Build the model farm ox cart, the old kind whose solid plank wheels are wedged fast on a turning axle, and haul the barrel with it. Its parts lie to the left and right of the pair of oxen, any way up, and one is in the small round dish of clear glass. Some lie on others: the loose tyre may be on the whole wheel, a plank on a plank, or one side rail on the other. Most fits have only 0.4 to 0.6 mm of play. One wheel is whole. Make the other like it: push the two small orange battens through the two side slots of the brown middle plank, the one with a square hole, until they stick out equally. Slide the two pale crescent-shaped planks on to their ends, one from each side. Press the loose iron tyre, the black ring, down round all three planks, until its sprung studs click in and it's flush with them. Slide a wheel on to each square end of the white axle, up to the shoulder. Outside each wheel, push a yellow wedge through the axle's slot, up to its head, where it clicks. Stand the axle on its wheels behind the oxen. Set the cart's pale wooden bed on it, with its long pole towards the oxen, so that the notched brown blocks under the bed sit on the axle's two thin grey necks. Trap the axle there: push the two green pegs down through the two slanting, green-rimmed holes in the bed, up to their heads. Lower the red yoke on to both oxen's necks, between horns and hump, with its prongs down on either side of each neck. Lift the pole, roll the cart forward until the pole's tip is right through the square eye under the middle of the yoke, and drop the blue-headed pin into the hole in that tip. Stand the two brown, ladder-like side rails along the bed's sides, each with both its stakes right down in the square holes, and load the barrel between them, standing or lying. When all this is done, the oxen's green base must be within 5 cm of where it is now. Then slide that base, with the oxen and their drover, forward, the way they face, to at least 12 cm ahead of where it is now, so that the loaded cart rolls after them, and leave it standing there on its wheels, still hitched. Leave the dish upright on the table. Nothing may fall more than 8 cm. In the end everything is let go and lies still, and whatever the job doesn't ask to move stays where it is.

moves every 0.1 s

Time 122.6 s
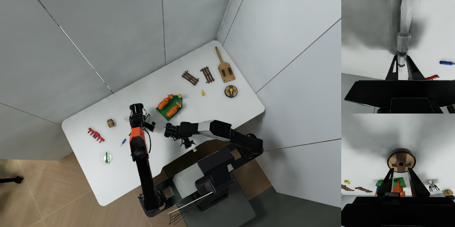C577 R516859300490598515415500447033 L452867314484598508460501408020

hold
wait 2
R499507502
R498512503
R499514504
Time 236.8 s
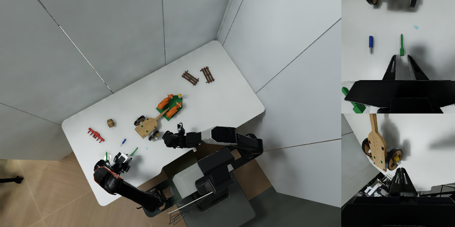C577 R492849290441578521559559445000 L442863264547564560578500438028

L506507504
L504504502
L503504503
L503504504
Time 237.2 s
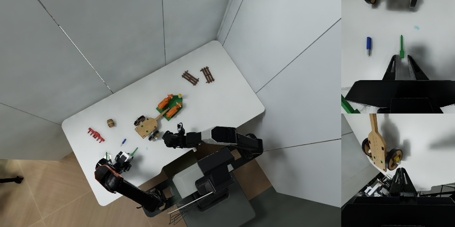C577 R492849290441578521559559445000 L443865265548564560578500438028

L504505504
L505505504
L503503502500500500472
L502501500500500500472
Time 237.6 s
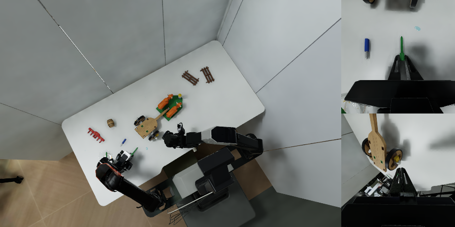C577 R492849290441578521559559445000 L445867267548564560578500438012

L500500500500500500487
L500500500500500500490
L500500500500500500490
L500500500500500500490
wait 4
R498501515501498498500 L499491500
R496503529502495496500 L499482500
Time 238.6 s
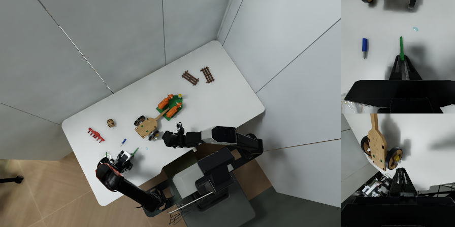C577 R491849291441579519562559448000 L446866266549564559578497438010

R495502541502497496500 L497476501
R496505544502497496500 L496468505502503506490
R495505542502496496500 L498463507501507510490
R495504538502496496500 L500462508501508511490
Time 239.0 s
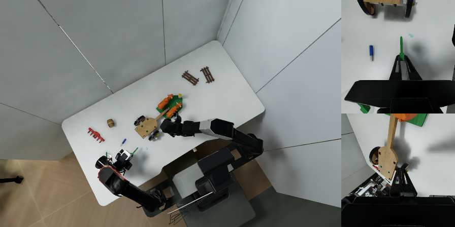C577 R490850306445582518569557456000 L446856266549567556575500434010

R495504538501496496500 L501460511502509511490
R495504539501495497500 L502459511501510512490
R495504538501496498500 L502462512502510511490
R496508536501496498500 L505464517502512512490
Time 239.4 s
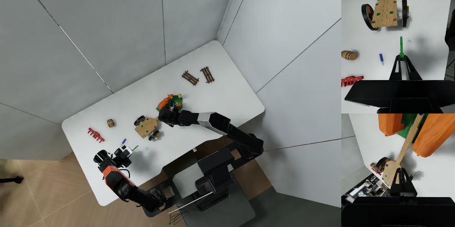C577 R487851319447584515575554463000 L447843270547574549565508425010

R496512535501495498500 L507466521501513514490
R498510525500498498500 L506476517502510510490
R500513513 L505485511502510510490
R501516503 L503492507501512513490
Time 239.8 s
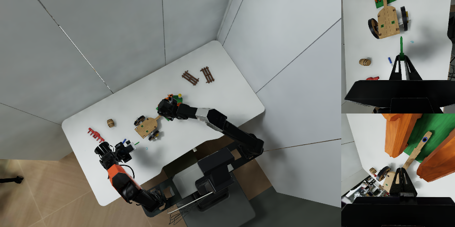C577 R487855328449585514578552465000 L448835275542579544554517418010

R501515500 L505493508501515513490
R502513499 L504492510501515514490
R501508500 L504493510501514514490
R501505500 L505493511502514514490
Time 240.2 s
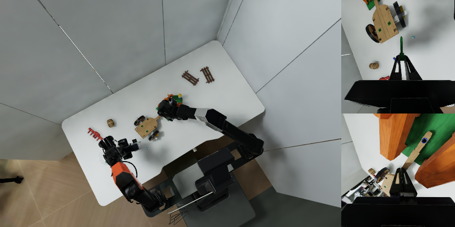C577 R487858327448585514577553466000 L449835278534587535533524409010

R501503501 L506494511502514514490
R501503501 L506494512502514514490
R501503500 L505494513503514514490
R501503500 L505495513503514514490
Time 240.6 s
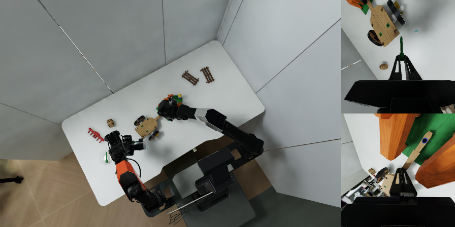C577 R487858327448584514577553466000 L451834282522593531507530405010

R501503500 L506496513503514514490
R501503500 L507496514503513514490
R501502500 L507497514503513515490
R501502499 L508497513503514515490
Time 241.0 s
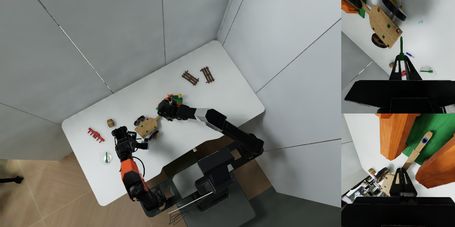C577 R487858327448584514577553466000 L452833287508595530483531407011

R501502500 L508497513503513514490
R501502500 L508497513504512514490
R501502500 L507498512504512515490
L507497511503512515490
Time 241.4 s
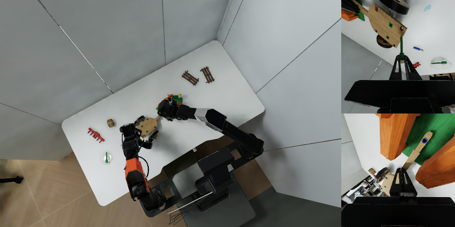C577 R486858327448584514577553466000 L454833292493594534461529412011

L508497512503512515490
L507497512504512515490
L507498511504511515490
L507498510504510516490
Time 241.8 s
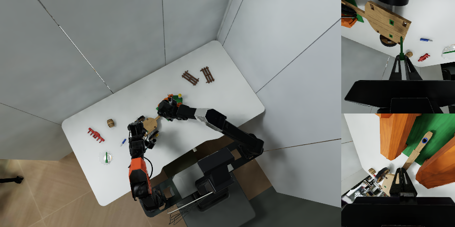C577 R486858327448584514577554466000 L455833297478589540443521421011

L509498515504509514490
L511498517503507511490
L510499517503506509490
L508501513501504506490
